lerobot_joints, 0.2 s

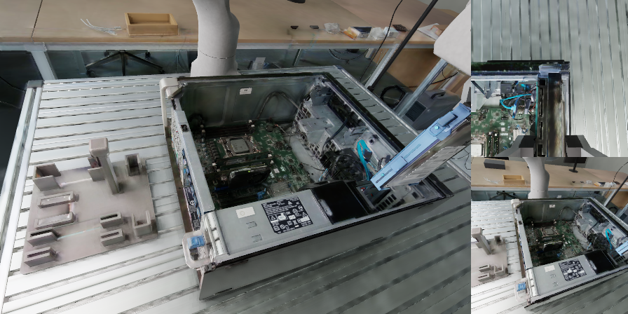R joints 57 4 -7 -116 4 121 -30, 356 442 334, -3 5 -100, 84 54 0, 21. Camera 678 170 478, -67 -4 -74, -24 96 16
{"j1.pos": 57.5, "j2.pos": 3.8, "j3.pos": -7.3, "j4.pos": -116.2, "j5.pos": 4.1, "j6.pos": 120.7, "j7.pos": -29.8, "grip.pos": 27}

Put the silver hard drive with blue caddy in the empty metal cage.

{"j1.pos": 57.8, "j2.pos": 4.2, "j3.pos": -7.0, "j4.pos": -116.3, "j5.pos": 3.6, "j6.pos": 121.4, "j7.pos": -28.9, "grip.pos": 0}
